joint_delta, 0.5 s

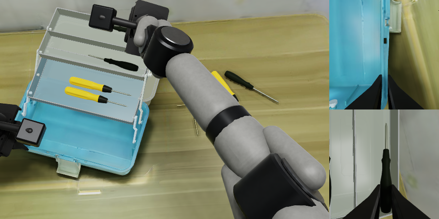R joints -49 -14 -34 -36 -27 26 -36, 666 50 148, 50 28 -82, 86 -26 44, 13. L joints -36 52 -43 -73 -10 -19 -71, 451 291 71, -11 -32 -94, -96 29 1, 7. Camera 183 11 879, 38 -2 -92, -4 -100 0

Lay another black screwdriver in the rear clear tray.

R530470580515401475484487 L500500500500500500500493
